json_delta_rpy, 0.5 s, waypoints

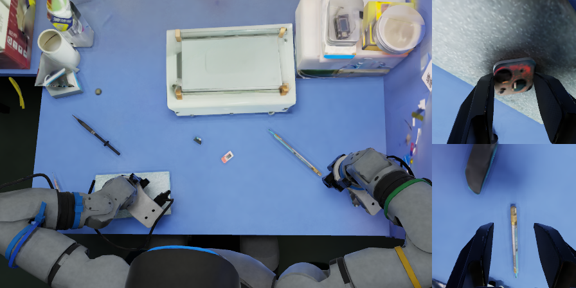R 201 -259 71, 2 3 -100, -70 72 1, 37. L 161 178 23, 8 7 -99, -73 68 -1, 32. Camera 126 -28 852, 17 3 -98, 3 -100 -2

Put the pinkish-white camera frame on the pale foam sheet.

{"right": {"position": {"x": -0.2, "y": 0.1, "z": -0.1}}, "left": {"position": {"x": -1.4, "y": 1.1, "z": -0.6}, "rotation": {"roll": 0.2, "pitch": 0.3, "yaw": 0.2}, "grip": 0.54}}
